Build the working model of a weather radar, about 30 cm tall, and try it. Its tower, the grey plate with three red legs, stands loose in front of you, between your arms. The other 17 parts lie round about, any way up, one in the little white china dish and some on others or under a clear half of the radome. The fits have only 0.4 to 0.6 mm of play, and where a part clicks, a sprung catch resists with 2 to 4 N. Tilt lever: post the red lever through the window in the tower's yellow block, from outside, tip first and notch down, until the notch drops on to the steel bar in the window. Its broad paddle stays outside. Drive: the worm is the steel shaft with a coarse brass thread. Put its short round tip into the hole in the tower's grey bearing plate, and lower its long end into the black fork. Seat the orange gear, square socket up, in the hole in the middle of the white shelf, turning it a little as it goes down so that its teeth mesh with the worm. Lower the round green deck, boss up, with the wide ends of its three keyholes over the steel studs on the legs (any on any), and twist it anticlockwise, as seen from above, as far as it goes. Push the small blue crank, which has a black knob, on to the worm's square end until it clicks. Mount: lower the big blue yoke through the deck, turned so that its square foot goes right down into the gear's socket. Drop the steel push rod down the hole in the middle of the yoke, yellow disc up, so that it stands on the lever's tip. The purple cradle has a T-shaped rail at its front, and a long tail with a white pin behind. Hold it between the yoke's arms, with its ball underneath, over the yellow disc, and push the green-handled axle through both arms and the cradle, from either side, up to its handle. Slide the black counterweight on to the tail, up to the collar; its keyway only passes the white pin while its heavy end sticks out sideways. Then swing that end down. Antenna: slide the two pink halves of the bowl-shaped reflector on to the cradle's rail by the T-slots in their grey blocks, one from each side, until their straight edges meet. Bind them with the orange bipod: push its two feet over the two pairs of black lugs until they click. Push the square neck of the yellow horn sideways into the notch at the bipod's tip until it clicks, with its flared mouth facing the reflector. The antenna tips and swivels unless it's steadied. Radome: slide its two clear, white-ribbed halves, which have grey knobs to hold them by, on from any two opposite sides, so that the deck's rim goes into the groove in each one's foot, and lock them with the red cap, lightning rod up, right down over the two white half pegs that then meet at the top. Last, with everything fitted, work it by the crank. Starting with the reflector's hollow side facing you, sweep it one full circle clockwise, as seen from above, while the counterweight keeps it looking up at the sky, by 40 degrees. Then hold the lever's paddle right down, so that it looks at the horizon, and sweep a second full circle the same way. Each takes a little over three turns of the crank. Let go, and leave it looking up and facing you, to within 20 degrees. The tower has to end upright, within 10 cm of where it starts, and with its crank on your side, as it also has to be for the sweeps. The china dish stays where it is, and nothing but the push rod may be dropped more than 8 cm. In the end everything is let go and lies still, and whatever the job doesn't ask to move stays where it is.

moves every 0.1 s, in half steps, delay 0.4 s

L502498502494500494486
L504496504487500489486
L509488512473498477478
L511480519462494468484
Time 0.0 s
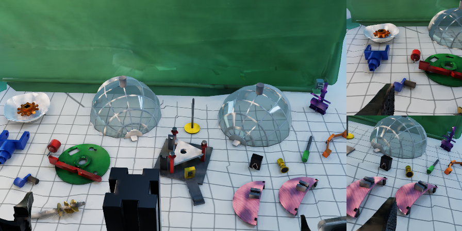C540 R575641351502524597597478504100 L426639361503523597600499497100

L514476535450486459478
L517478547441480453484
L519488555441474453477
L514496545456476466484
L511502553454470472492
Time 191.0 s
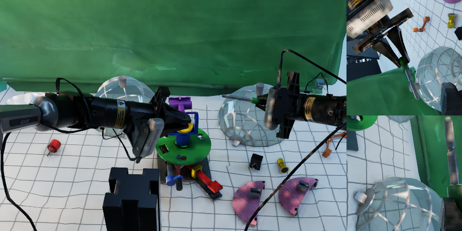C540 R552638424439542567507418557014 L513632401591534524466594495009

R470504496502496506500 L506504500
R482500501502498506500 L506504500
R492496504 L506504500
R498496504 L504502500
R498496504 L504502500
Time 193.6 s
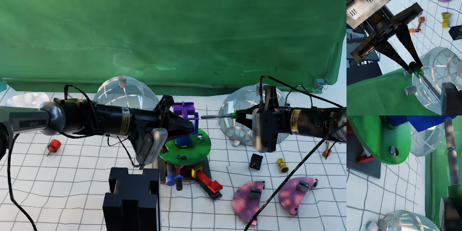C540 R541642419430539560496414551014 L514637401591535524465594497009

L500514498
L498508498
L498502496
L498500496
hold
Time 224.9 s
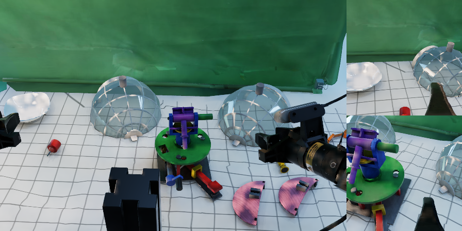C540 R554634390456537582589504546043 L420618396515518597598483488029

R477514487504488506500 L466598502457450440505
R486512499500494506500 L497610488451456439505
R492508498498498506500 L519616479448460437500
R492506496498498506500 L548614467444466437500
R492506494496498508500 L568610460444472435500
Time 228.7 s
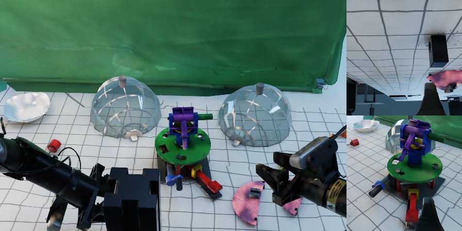C540 R549636378438526574577501564043 L481661366577563496505500600037

L538540504502494502500
L534536506502494502500
L526528507
L520522505
L512516505
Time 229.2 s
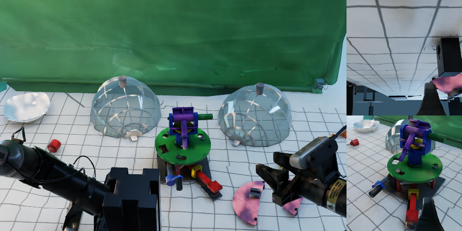C540 R549636378438526574577501564043 L489667366578563497503501600037

L508512506
L504508506
L500506506
L498502506
L498502506
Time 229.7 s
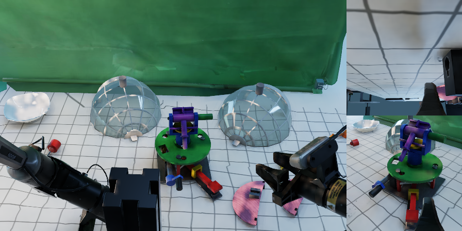C540 R549636378438526574577501564043 L493671366578563498502501600037

L498502506
L498502506
L498502506
L500500504
hold
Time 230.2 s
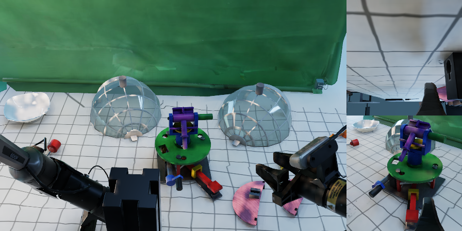C540 R549636378438526574577501564043 L494672366578563498501501600037

hold
L500498502500500500473
L500498502500500500473
L500498500500500500485
L500500500500502500493
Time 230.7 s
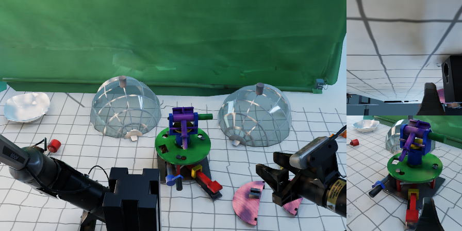C540 R549636378438526574577501564043 L493672366577564499501500600037

L500500500500502500493
L500500500500500500493
hold
hold
hold
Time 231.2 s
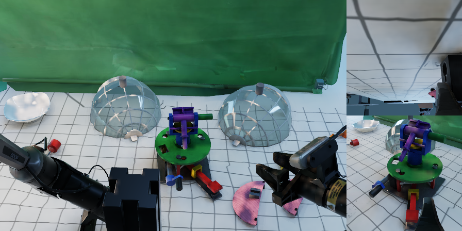C540 R549636378438526574577501564043 L494672366577564499501500600018

hold
L500492498
L500486498
L500470498502504502490
L500456496506508502490
L496448496516516507490
L490446495523524513490
L482456499535534522490
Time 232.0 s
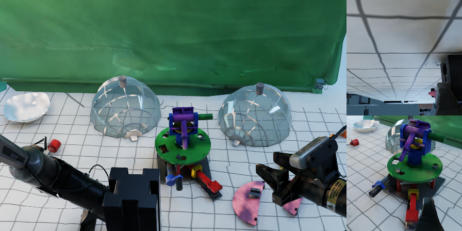C540 R549636378438526574577501564043 L493672366577564499501501600018

L472468506546542530490
L467484516556546533490
L465494528562548533490
L468504536564550531490
L472508542566554530490
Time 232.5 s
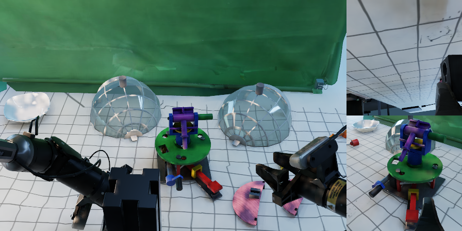C540 R549636378438526574577501564043 L491662366569573497521484596018

L478508545568558528490
L483506549568560528490
L487502553566560528490
L491498555566562528490
L495496554564562529490
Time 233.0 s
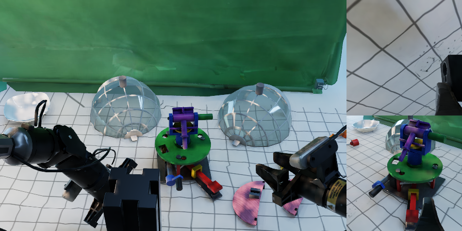C540 R549636378438526574577501564043 L485664370553585505555461574018

L499494554562562529490
L505490554562564529490
L509484554562564529490
L515478553562564529490
L519474551562564527490
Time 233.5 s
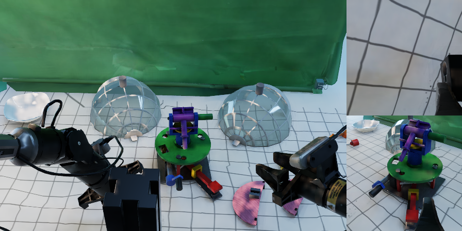C540 R549636378438526574577501564043 L482665379540589522588455519018

L525472549562564527490
L529468547562566529490
L536464542562566529490
L540460540562566529490
L546460536562564527490
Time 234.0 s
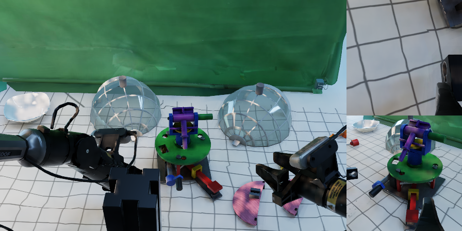C540 R549636378438526574577501564043 L483664386537586537591474469018

L550458531561564525490
L560460529565566522490
L568462526567566518490
L571482514563566519490
L568500502559564521490
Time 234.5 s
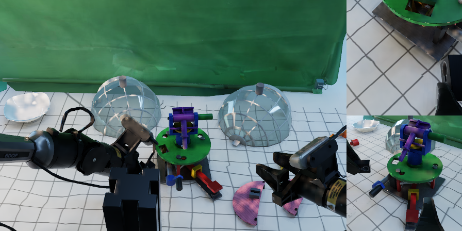C540 R549636378438526574577501564043 L489660393539577550568512428018

L558504503553556519490
L548500507547546513490
L537486516534532506490
L527478521526524503490
L517472523516514497490
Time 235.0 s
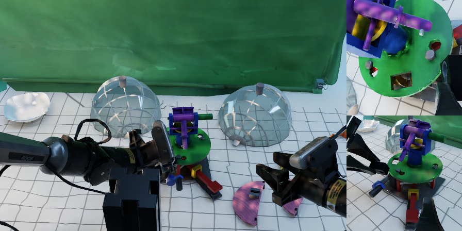C540 R549636378438526574577501564043 L501659396554563556522554419018

L511470525510506495490
L509474518506502494490
L507480512504500494490
L504486508502500494490
L504486506502500494490
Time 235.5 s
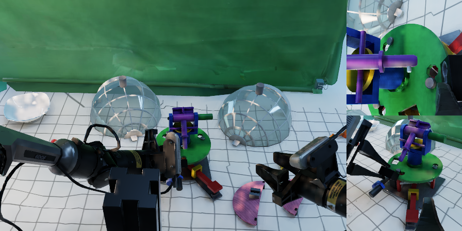C540 R549636378438526574577501564043 L506658398560558556505567426018

L504486506502500494490
L506486506502500494490
L504486506
L504490504
L504492502
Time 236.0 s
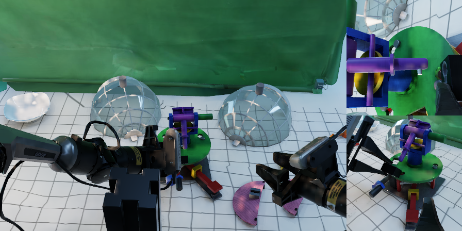C540 R549636378438526574577501564043 L506657399560557556505567426018

L502494502
L502498500
hold
hold
hold
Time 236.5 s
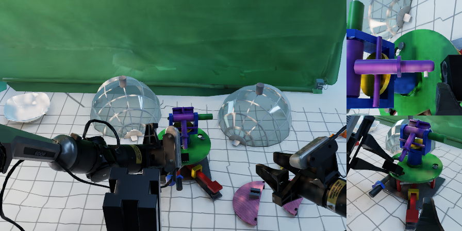C540 R549636378438526574577501564043 L506656400561556556507567426018

L502494502
L504490504498502502490
L502490504
L498496502
L494498502
L494496506
L494494508
